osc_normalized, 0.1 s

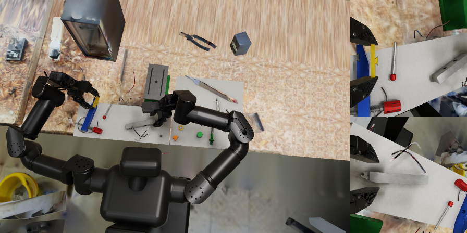R 341 9 75, -17 40 -90, 93 37 -1, 49. L 396 332 83, -11 -42 -90, -98 19 3, 60. Camera -20 -146 1445, 28 3 -96, 13 -99 0

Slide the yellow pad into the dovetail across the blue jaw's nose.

[0.000, 0.005, -0.003, 0.003, 0.005, 0.000, 0.03, 0.006, 0.011, 0.001, 0.000, 0.000, 0.000, 0.62]
